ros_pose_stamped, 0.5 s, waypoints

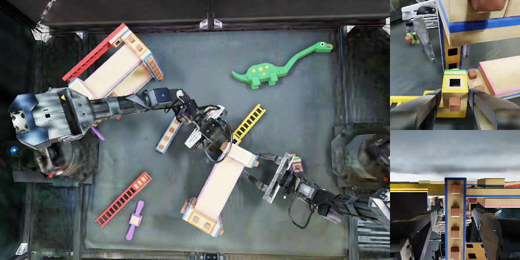R -22 -115 56, 46 87 -19, -88 47 0, 52. L 26 -44 63, -58 -65 -50, -75 66 2, 30. Camera -6 5 862, 10 6 -99, 0 -100 -6
right_pose: {position: {x: -0.0224, y: -0.1149, z: 0.0557}, orientation: {x: -0.399, y: 0.661, z: 0.328, w: 0.545}}
right_gripper: {position: 0.0525}
left_pose: {position: {x: 0.0261, y: -0.0444, z: 0.0635}, orientation: {x: 0.363, y: -0.786, z: 0.200, w: 0.459}}
left_gripper: {position: 0.0303}

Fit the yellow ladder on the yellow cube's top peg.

right_pose: {position: {x: -0.0173, y: -0.1060, z: 0.0536}, orientation: {x: -0.401, y: 0.659, z: 0.328, w: 0.545}}
right_gripper: {position: 0.0536}
left_pose: {position: {x: 0.0270, y: -0.0444, z: 0.0635}, orientation: {x: 0.363, y: -0.786, z: 0.201, w: 0.458}}
left_gripper: {position: 0.0000}
